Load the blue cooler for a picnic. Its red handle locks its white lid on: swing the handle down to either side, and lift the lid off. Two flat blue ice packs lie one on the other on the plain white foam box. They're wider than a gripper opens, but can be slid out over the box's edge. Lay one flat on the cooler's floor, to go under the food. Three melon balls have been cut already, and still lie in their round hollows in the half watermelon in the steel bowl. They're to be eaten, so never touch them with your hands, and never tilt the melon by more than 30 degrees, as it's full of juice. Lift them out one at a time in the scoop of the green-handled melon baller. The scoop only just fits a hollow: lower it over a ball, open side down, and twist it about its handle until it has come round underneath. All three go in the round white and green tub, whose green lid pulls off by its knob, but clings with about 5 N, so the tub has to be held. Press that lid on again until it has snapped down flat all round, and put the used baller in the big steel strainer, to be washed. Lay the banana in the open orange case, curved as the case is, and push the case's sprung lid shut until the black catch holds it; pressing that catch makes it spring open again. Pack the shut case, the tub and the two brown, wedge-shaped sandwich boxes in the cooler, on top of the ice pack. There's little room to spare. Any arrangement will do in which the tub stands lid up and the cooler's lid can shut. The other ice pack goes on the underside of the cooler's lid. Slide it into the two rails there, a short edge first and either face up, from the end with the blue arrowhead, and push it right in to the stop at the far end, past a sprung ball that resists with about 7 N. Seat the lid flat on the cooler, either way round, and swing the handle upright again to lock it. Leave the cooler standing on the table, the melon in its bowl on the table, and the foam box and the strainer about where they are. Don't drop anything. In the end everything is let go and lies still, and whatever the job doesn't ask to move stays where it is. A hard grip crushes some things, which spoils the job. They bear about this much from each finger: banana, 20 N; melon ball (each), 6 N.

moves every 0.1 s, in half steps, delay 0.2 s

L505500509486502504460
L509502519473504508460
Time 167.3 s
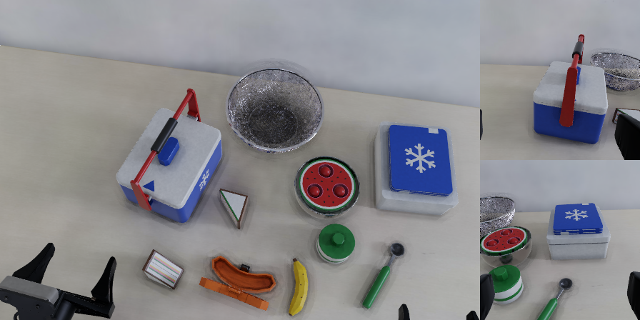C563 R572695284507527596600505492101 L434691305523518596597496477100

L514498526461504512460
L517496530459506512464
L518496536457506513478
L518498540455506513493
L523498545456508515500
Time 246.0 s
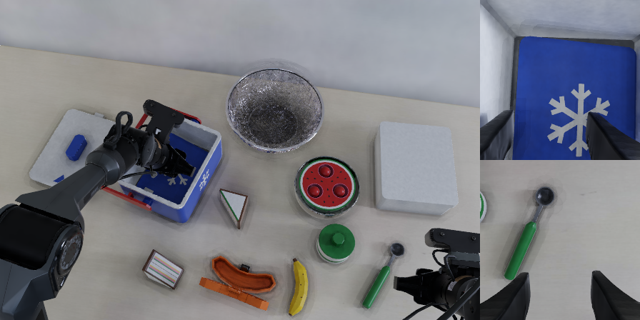C563 R577710296505595532599500484046 L458728365510591539591507460055

L491520495
L495516495
L497516492
L497514492
L497514492
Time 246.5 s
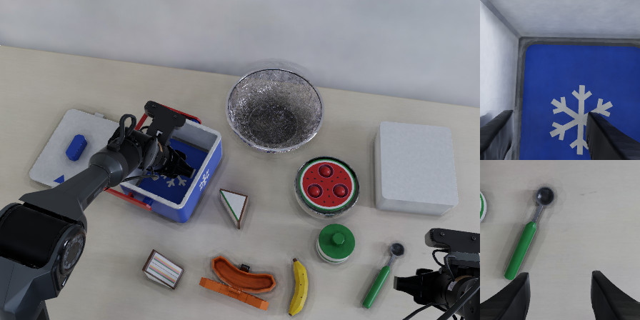C563 R577710296505595532599500484046 L457729366508591540591510460055

L497514492
L497512494
L499508496
hold
hold
hold
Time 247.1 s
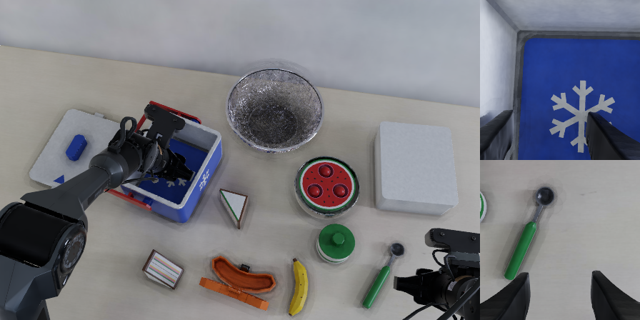C563 R577710296505595532599500484046 L456731365507592540591510460055

hold
L505472495
L509444493
L522410470498500498500
L535384454498502498500
L552404442496502499488
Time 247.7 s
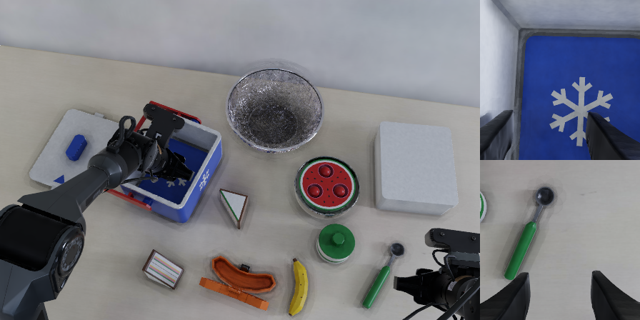C563 R577710296505595532599500484046 L457726363507592539591510460055

L559434436492500499488
L561458436490500500495
L543472453492500501500
L544482455494500501500
L549492450494500501500
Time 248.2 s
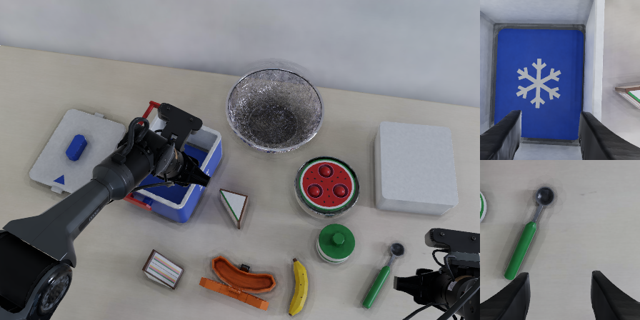C563 R577710296505595532599500484046 L467714352507594534591508459044

L560498440492500501500
L545498451494500501500
L543504449492498501500
L544510445490498502500
L553514435490500502500
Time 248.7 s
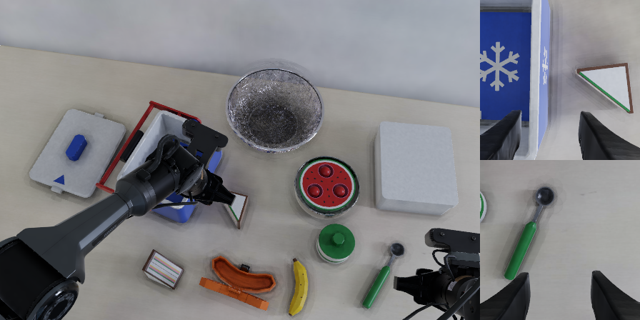C563 R577710296505595532599500484046 L478714342507595530591506459044

L540514445490500503500
L540516445490500503500
L542518443489500506500
L551520436489500506500
L541514449490500503500
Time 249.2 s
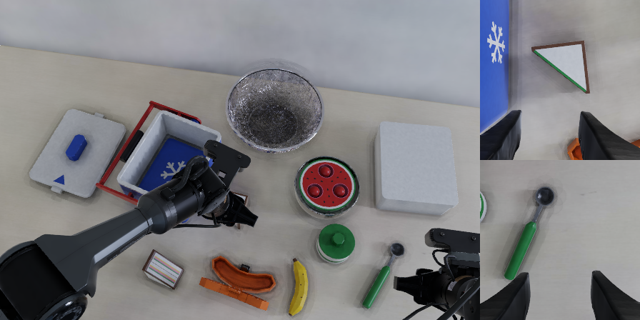C563 R577710296505595532599500484046 L489717330507597525591504458044

L545510453492500501500
L551508450492500501500
L559510438490498502500
L547508450492498501500
L547508448490498502500
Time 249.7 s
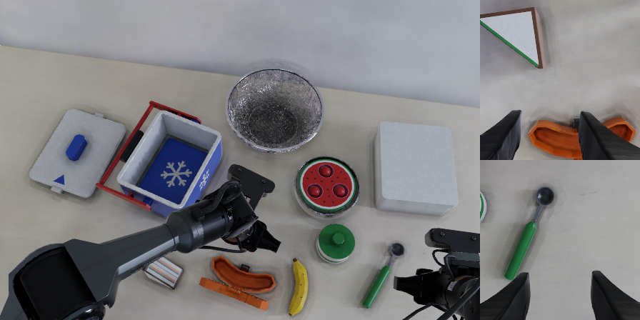C563 R577710296505595532599500484046 L499721320506598520590504457044

L552510443490498502500
L559512436488498502500
L546508446490498502500
L546508446490498502500
L550508444490498502500
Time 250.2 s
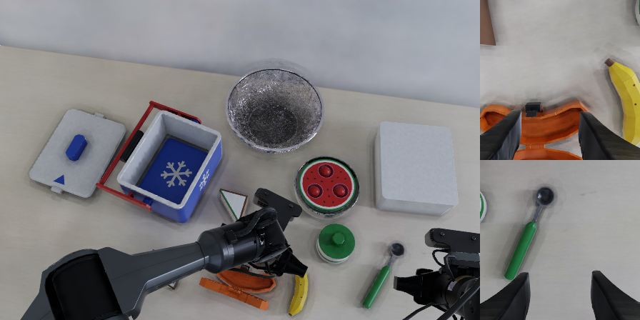C563 R577710296505595532599500484046 L509724309504599515590503457044

L554508441490500500500
L546508446490500500500
L537504454490500502500
L530502461492498501500
L525500468492498501500
